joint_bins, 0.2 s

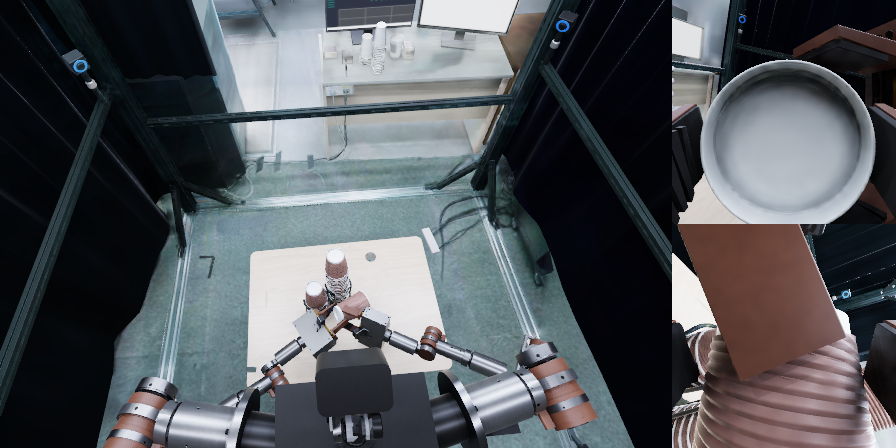R joints -90 66 44 -102 34 -2 -87, 320 -19 272, 51 85 -9, 33 -11 94, 72. L joints -71 -90 136 -93 15 -20 -16, 332 5 270, 50 -85 13, -85 -46 25, 65. Camera -83 15 1514, 53 -2 -85, -8 -100 -3

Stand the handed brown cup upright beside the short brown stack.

134 129 125 134 129 126 131 255 128 128 128 128 128 128 128 218
